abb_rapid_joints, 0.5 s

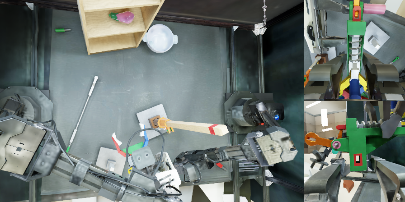R joints 28 34 24 10 -88 -6, -242 46 196, -28 84 46, 95 31 1, 44. L joints -25 19 -30 -1 100 -137, -202 65 245, 0 0 -100, -36 93 0, 25. Camera -4 200 850, 6 -26 -96, -1 -97 26
T_ROB_R: MoveAbsJ [28.2,34.4,24.1,9.6,-88.2,-6.4], vmax, fine, tool0;
T_ROB_R: g_MoveTo 43.6;
T_ROB_L: MoveAbsJ [-25.1,19.3,-29.7,-0.7,100.0,-137.2], vmax, fine, tool0;
T_ROB_L: g_MoveTo 25.4;

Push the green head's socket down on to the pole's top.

T_ROB_R: MoveAbsJ [28.2,34.3,24.1,9.6,-88.1,-6.4], vmax, fine, tool0;
T_ROB_R: g_MoveTo 14.0;
T_ROB_L: g_MoveTo 14.1;
